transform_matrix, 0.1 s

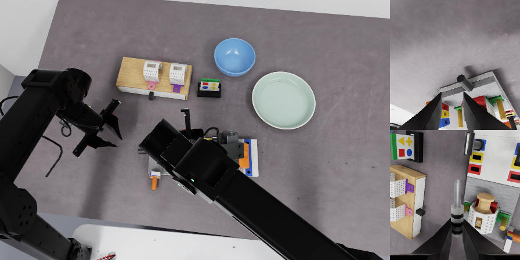R 297 32 189, 47 6 -88, -87 -15 -47, 11. L 311 237 86, -20 -43 -88, 90 -44 1, 22. Camera 144 5 763, 31 3 -95, 9 -100 0
right matrix: 0.166 -0.868 0.468 0.297 -0.986 -0.154 0.064 0.032 0.016 -0.472 -0.881 0.189; gripper: 0.011
left matrix: 0.395 0.897 -0.201 0.311 0.786 -0.443 -0.432 0.237 -0.476 0.012 -0.879 0.086; gripper: 0.022

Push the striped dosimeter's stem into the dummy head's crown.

right matrix: 0.090 -0.865 0.493 0.287 -0.996 -0.079 0.042 0.059 0.002 -0.495 -0.869 0.180; gripper: 0.000
left matrix: 0.394 0.897 -0.202 0.311 0.787 -0.442 -0.430 0.237 -0.475 0.011 -0.880 0.086
